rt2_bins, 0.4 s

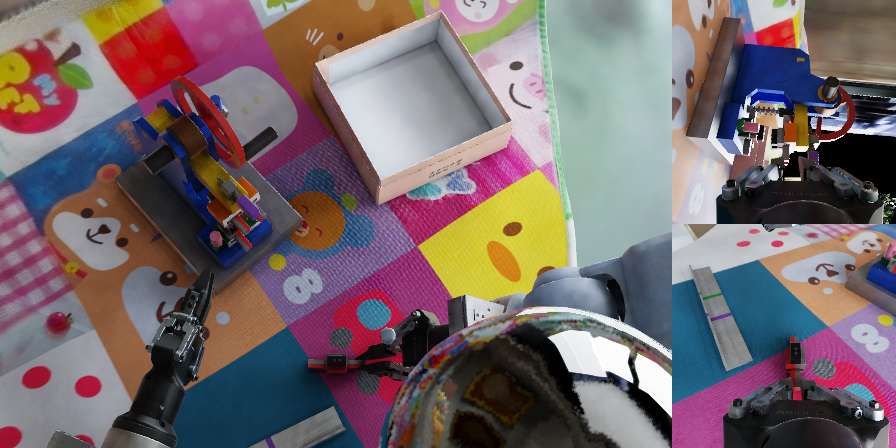R 275 -45 10, 30 63 -72, 91 -41 2, 10. L 409 89 126, 75 -66 -3, 7 4 100, 17. Camera 33 93 1113, 35 -15 -92, -40 -92 0

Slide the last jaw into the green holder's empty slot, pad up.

0 132 129 145 128 129 116 255 107 156 128 129 128 128 214
